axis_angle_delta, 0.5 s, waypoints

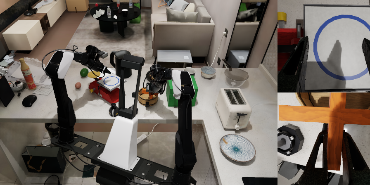R 389 -20 125, 31 39 -87, 43 -87 -23, 14. L 380 282 217, 65 -29 -71, -35 -94 6, 55. Camera -623 -373 1003, 71 31 -63, 39 -92 -1

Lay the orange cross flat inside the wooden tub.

right position: 2.9 1.9 -1.4; rotation: -0.56 -0.56 0.61 11.6; gripper: 0.0
left position: 0.0 -0.1 -0.1; rotation: 0.36 0.01 -0.93 0.1; gripper: 5.6
